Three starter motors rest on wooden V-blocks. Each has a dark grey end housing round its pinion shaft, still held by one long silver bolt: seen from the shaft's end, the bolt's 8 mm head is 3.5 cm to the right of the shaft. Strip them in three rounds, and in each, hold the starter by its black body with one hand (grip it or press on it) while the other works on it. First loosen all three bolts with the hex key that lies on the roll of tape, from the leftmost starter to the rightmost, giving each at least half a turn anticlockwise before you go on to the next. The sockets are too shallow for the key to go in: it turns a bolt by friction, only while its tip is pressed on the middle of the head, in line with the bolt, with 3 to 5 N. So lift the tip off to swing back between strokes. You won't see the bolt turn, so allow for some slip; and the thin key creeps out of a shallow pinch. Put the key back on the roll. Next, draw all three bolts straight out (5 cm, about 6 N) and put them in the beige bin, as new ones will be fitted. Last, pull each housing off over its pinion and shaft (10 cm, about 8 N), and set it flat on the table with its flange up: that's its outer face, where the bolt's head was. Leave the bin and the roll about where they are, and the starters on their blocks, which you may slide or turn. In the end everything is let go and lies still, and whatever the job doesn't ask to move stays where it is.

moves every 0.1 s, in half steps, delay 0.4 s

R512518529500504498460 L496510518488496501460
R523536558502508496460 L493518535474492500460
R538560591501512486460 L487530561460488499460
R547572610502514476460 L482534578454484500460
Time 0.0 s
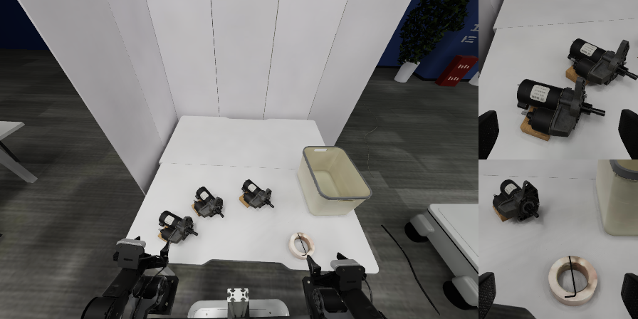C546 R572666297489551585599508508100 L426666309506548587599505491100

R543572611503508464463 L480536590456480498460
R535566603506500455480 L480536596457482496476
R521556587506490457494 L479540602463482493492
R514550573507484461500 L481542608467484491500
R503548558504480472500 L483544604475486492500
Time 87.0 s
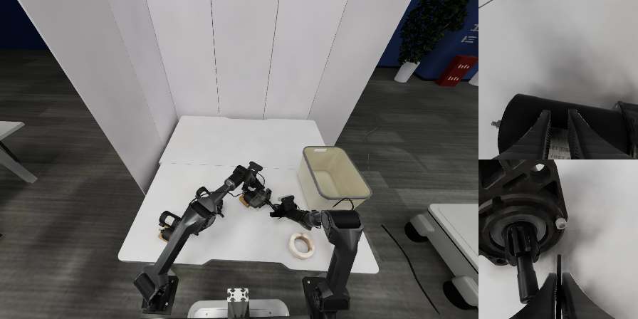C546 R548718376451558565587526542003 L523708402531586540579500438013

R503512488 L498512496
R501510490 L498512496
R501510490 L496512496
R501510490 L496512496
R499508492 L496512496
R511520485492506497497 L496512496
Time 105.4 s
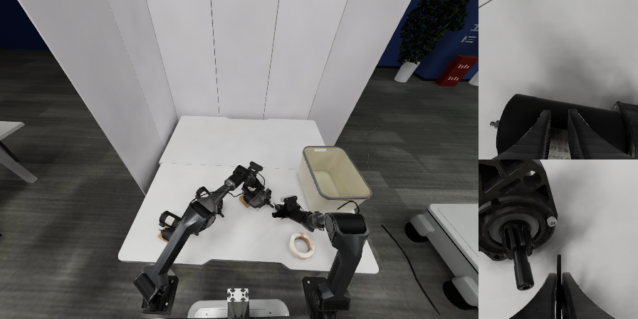C546 R552718373456562565589524538003 L523708402531586540578500438013

R490514497 L496512496
R492514495 L494512499
R492514495 L494512499
R492514495 L494512497
R492514495 L494512497
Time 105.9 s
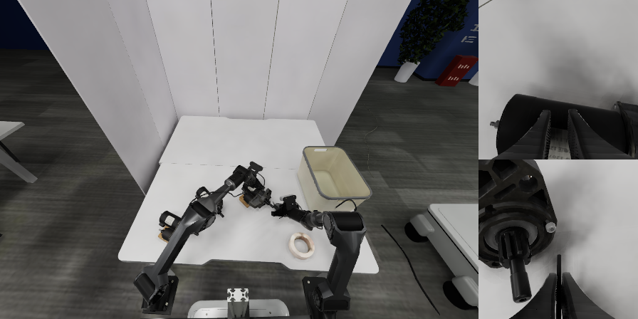C546 R551719375455561565589526538003 L523708402531586540578500438013

R494510495 L494512499
R496506496 L496512496
R498504498 L496512496
L494512497
L496512496
L496512496
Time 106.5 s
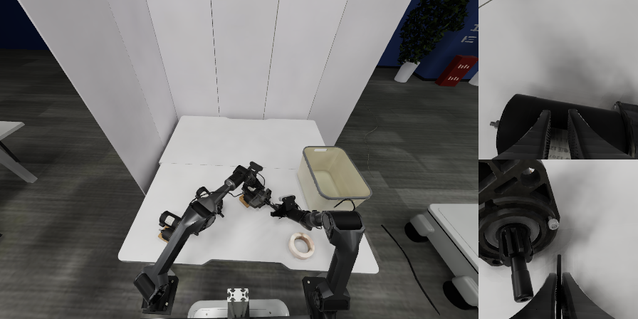C546 R550720374454562564588526539003 L523708402531586540578500438013

L494512497
R503490510502506506497 L494512497
R504480522507512511497 L494512497
R504482520505510510497 L496512496
R505486514505508508497 L494512497
R501492506502502504497 L496512496
R496494500502500504497 L496512498
R496492504502498502497 L494512497
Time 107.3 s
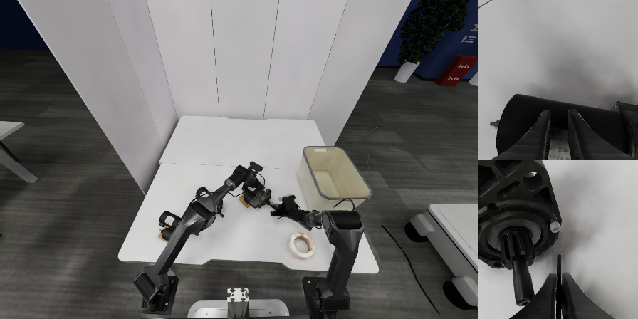C546 R550719376454559566588527538003 L523708402531586540578500438013

R497490508504498502497 L494512497
R499488512504498502497 L496512496
R499488512504500502497 L496512496
R499488512504500502497 L494512497
R501488512 L494512497
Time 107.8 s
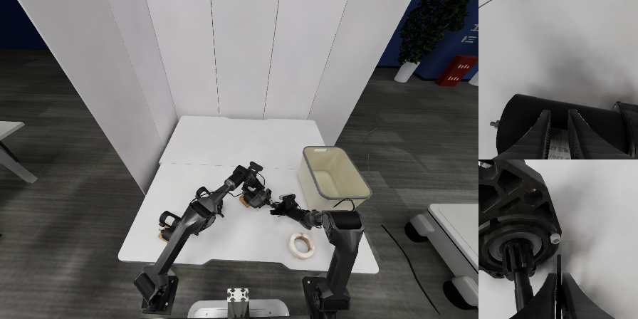C546 R549718377452557567588527539003 L523708402531586540578500438013

R501490510504500502497 L494512497
R501490510 L496512496
R501490510 L494512497
R501490510 L496512496
R501490510 L494512497
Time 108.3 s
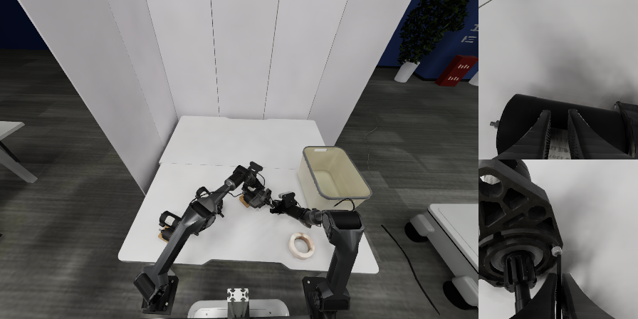C546 R549716378452556567587526541003 L523708402531586540578500438013

R501490510 L494512497
R501490508 L496512496
R501490508 L494512497
R501492508 L494512497
R501492508 L496512496
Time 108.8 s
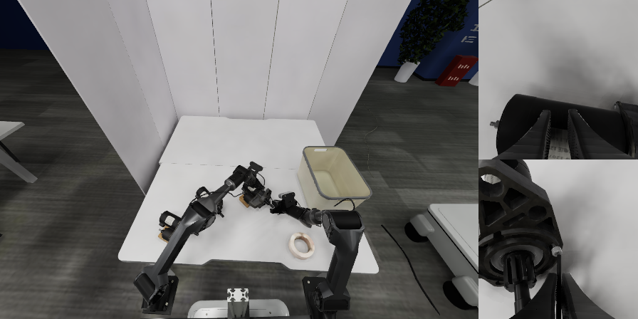C546 R549716378452556567587525542003 L523708402531586540578500438013

R503490510515492485497 L496512496
R507490513527482468497 L496512496
R509490515536472455497 L494512497
R509490513538470451497 L494512497
R507488513538470451497 L496512496
R507488513538468449497 L496512496
R507488513538468449497 L494512497
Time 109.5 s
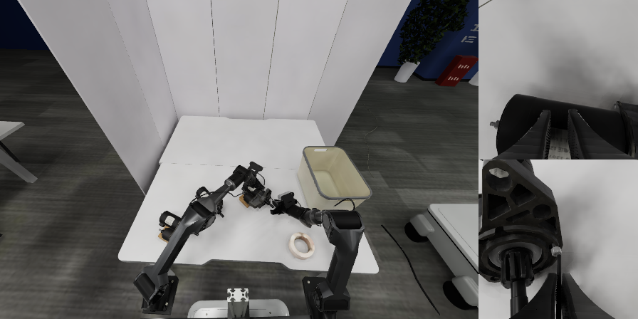C546 R550716379453556568585509552003 L523708402531586540578500438013

R505488514538468449497 L494512499
R505488514536468449497 L496512496
R505488512536468447497 L496512496
R504514480515478465497 L494512497
R505544445494488480497 L496512496
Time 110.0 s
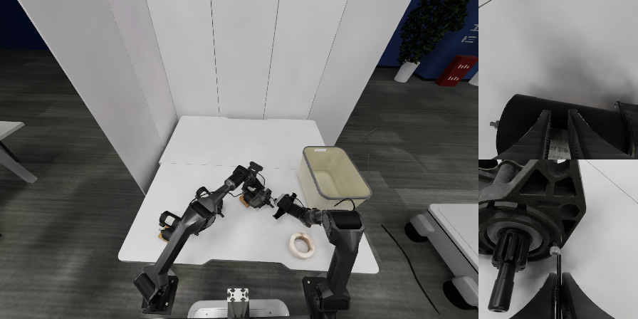C546 R551716381456556570565467568003 L523708402531586540578500438013

R503548442466518521497 L496512496
R502544450446542549497 L494510499
R499528466438558572497 L496512496
R495522470436564578497 L496512496
R490508479441566585497 L494512499
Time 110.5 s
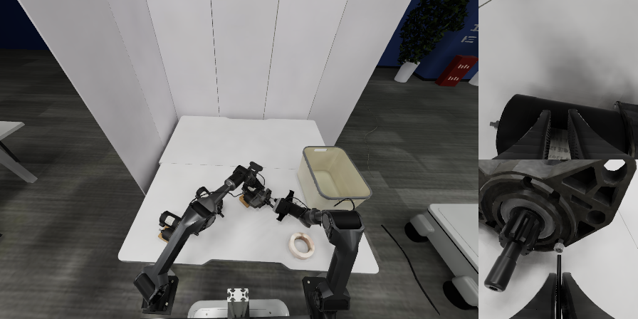C546 R552718378458558569547449572003 L523708402531586540578500438013

R487498485443566589497 L494512497
R488490497465542561497 L496510496
R491484509487520531497 L496512496
R495486510499504508497 L496512496
R497490508502498502497 L494512497
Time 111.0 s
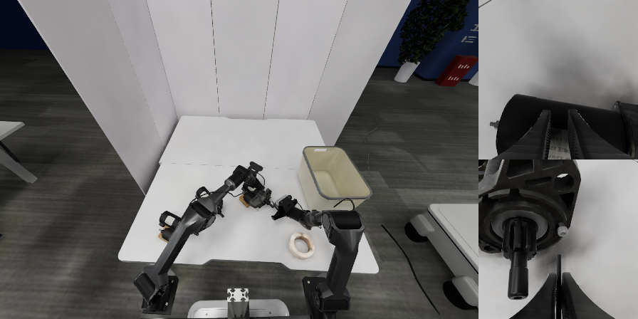C546 R550719376454559567587512548003 L523708402531586540578500438013

R496494502 L496512496
R498496502502498500497 L496512498
R498494504 L494512497
R499492506 L494510497
R496492504 L496512496
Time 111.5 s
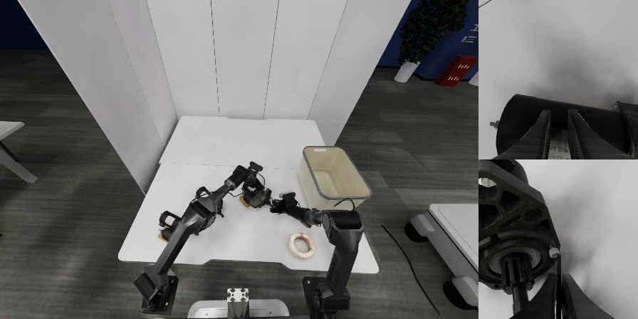C546 R549716379452556568588526540003 L523708402531586540578500438013

R496492504 L494512497
R496492504 L494512497
R496494504 L494512497
R496492504 L496512496
R496492504 L496512496
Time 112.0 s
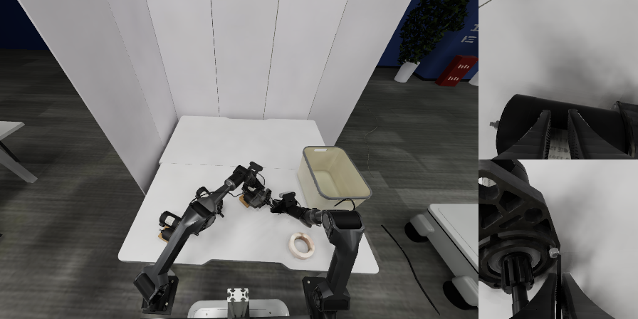C546 R549716379452556567588526541003 L523708402531586540578500438013

R496492504 L496512496
R496492504 L496512496
R501492508515490485497 L496510496
R505492510527480468497 L494512499
R505490512536470453497 L494512497
R505490512538468451497 L496510496
R505490512538468451497 L494512499
R505490512538468449497 L494512497
R505490512538468449497 L496512496
R505490512536468449497 L496512496
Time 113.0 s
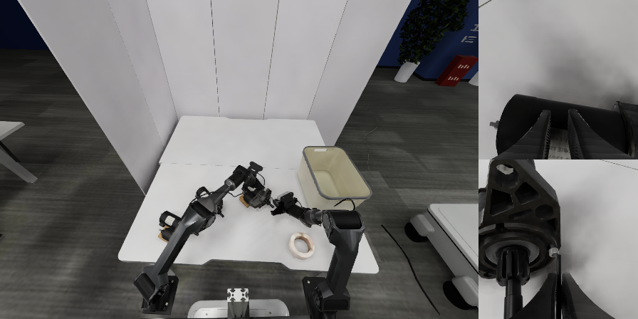C546 R550716380454556568583501556003 L523708402531586540578500438013

R505490512536466447497 L496512496
R506496505533466445497 L496510496
R504502498521478462497 L496512496
R501504494508488481497 L496512496
R499504492 L494512497
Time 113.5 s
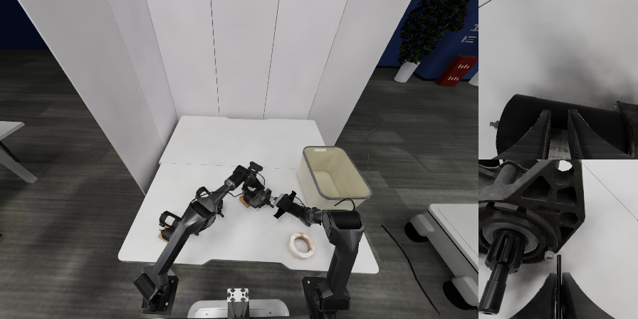C546 R551714382456554572560458568003 L523708402531586540578500438013

R501504492 L496512496
R501504492 L496512496
R501504492 L496512496
R501504492 L496512496
R501504492 L494512499
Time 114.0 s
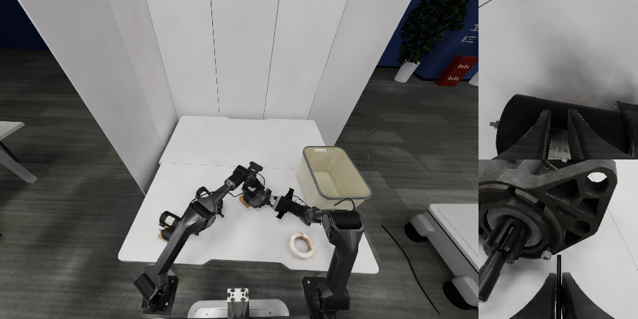C546 R552714383457554572544443569003 L523708402531586540578500438013

R501504492 L496512496
R501504494 L496512496
R502502496 L494512497
L494512499
L496512496
L496510496
L494512497
L496512496
L496512496
R515496489 L496512498
R530492479 L494510499
R528494478497506506497 L496510496
R521496482491510515497 L494512497
R507496487490514521497 L496512496
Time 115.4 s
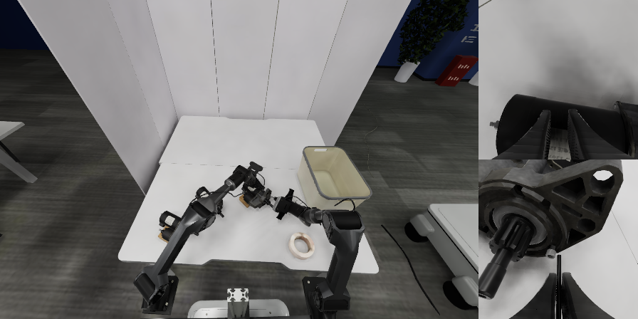C546 R552714382457555571544443570003 L523708402531586540578500438013

R499494492488516523497 L496512496
R495496492488516523497 L496510496
R495498492486516523497 L496512496
R495500492486518523497 L494512497
R495500492484518523497 L496510496
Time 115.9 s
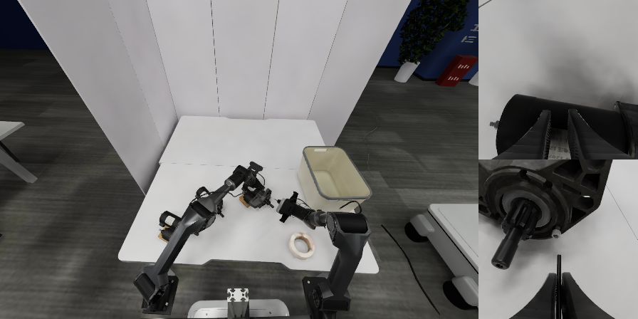C546 R555714377457557570552452571003 L523708402531586540578500438013

R495502492484518523497 L496512496
R497504492484518523497 L496512496
R495504490484518521497 L496512496
R495504490484518521497 L494512497
R495504490484518521497 L494510497
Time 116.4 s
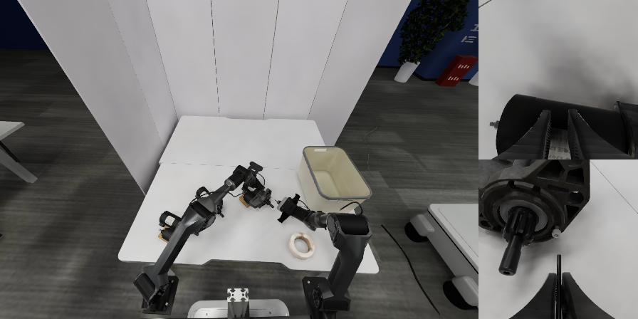C546 R555714376457557570567468567003 L523708402531586540578500438013

R495504490484520521497 L496512496
R495504490484520521497 L496512496
R497504492484520521497 L494512497
R497502492484520521497 L496512496
R497502492484520521497 L496512496
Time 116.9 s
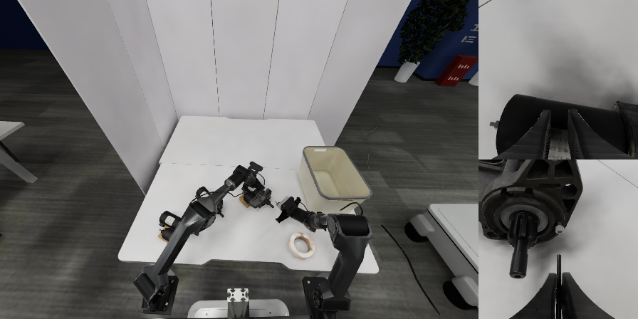C546 R554715373457559568578486561003 L523708402531586540578500438013

R490506501486514519497 L494512499
R485510509489510517497 L494512497
R487510511495506512497 L496512496
R485512513497500508497 L494512497
R485512515499498506497 L496512496
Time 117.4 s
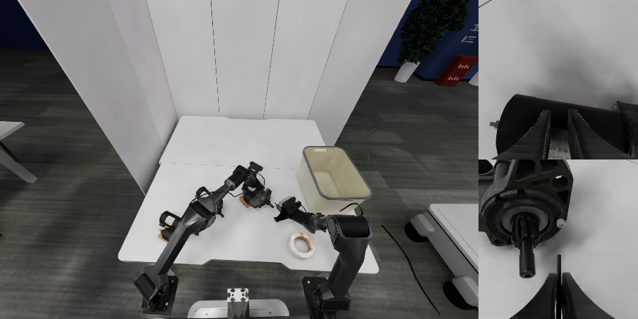C546 R553716371457560567586503552003 L523708402531586540578500438013

R483508517501498506497 L496512496
R481508518502496506497 L494512497
R481508516502496506497 L494512497
R483506515502496504497 L496512496
R487504511 L496512496
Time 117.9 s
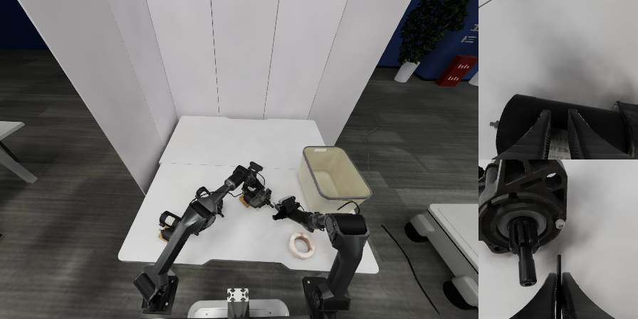C546 R552717373456561566587509549003 L523708402531586540578500438013

R489502509 L494512497
R493504507 L496512496
R492504505 L496512496
R492504505 L496510496
R492502505 L494510499
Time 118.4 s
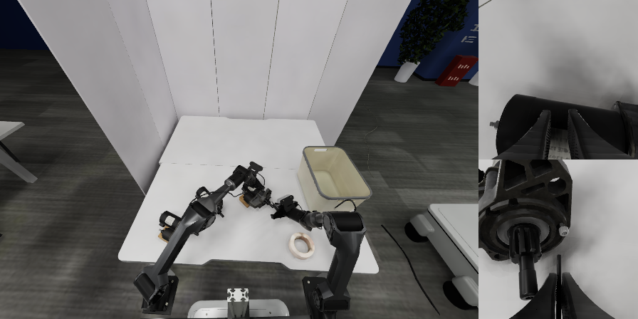C546 R550718375454560566586510550003 L523708402531586540578500438013

R494502504 L496512496
R496500504 L496512496
L494510497
L494512497
L494512497
L496512496
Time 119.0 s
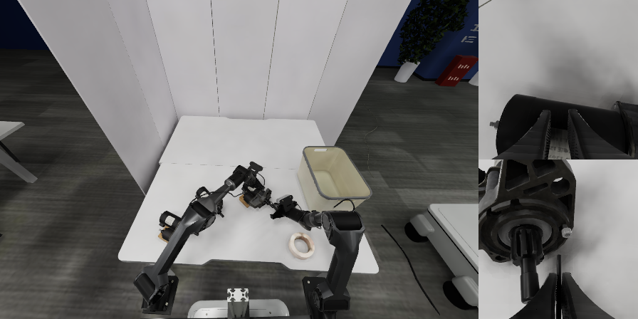C546 R549719375453559566585511551003 L523708402531586540578500438013

R510506503496502496497 L496512496
R519512506493504491497 L496512496
R518512504493504493497 L496512496
R514512501494504495497 L496512496
R504502500498502500497 L496512496
R496494500502498504497 L494512499
R494490504504498502497 L494510499
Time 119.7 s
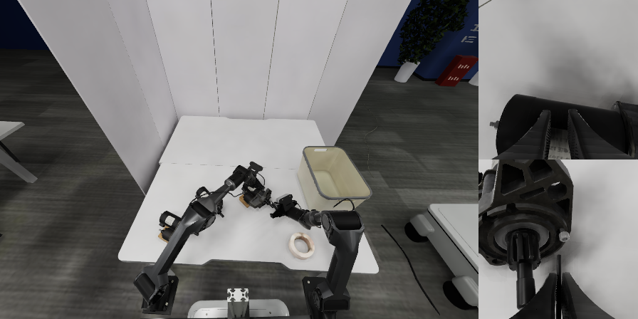C546 R550719376455560566586509551003 L523708402531586540578500438013

R495488508506496501497 L496512496
R499488512506498499497 L496512496
R499488512 L494512497
R501490512504498500497 L494512497
R501490510 L496512496
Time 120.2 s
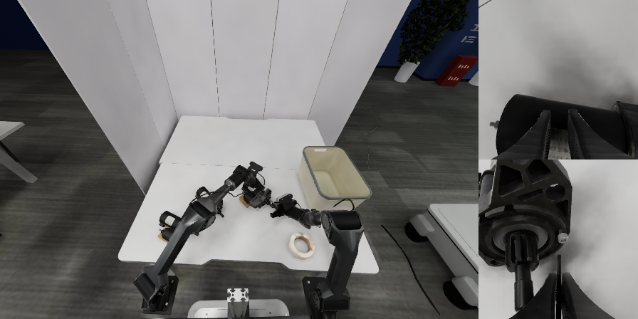C546 R549718377454559566585509551003 L523708402531586540578500438013

R501492510504498498497 L496512496
R501490512 L494512499
R501490512 L496512496
R501490510 L496510496
R499490510 L494512497
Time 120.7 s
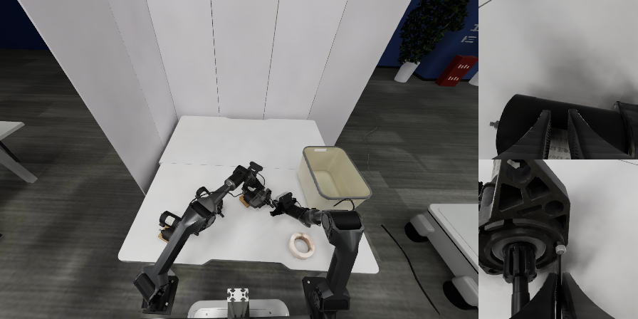C546 R549717378453558566584508553003 L523708402531586540578500438013

R499488510 L494512499
R499488510 L496512496
R499490510 L496510496
R499490508 L496510496
R499490508 L496512496
R500490504 L496512496
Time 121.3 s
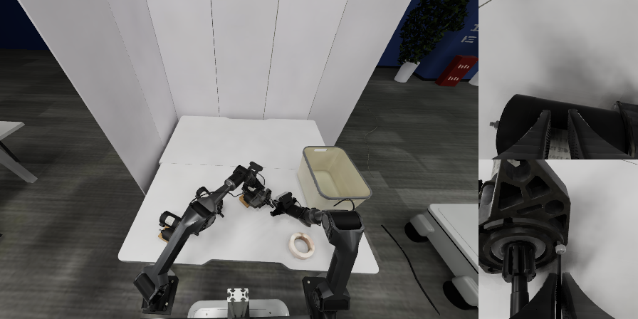C546 R549717379453559566584507553003 L523708402531586540578500438013

R500490504 L496512496
R500492504 L496512496
R500492502 L494512497
R500492502 L496510496
R500492502 L496512496
R500492502 L494512499
R500494502 L496512496
R500494502 L496512496
R500494502 L496512496
R500494502 L494512497
R498494502 L494512497
R498496502 L496512496
R498496502 L496512496
R500496502 L496512496
R500496502 L494512497
R498496500 L494512497
R498512480496500500497 L496512496
R501530460488500501497 L494512497
R502536454486500501497 L496512496
R502540454484500499497 L494512497
R507544465484500495497 L494512497
